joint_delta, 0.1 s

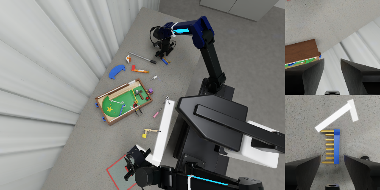R joints -24 137 97 -57 -1 5, 369 -402 35, -14 11 -98, 48 88 3, 48. L joints 18 68 30 -2 14 46, 326 315 215, 77 1 -64, 36 83 43, 29. Camera 303 190 962, 11 -26 -96, -92 -39 0

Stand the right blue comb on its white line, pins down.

R500504488515500500501
